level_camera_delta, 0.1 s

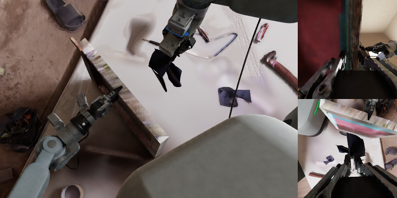R 66 730 355, -16 98 -13, -84 -6 53, 9. L -96 837 287, 72 3 69, 2 -100 3, 33. Camera 1180, 0 96 29, 100 0 0

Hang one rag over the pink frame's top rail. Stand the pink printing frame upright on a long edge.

R493496487500498500491 L486505490502500496467
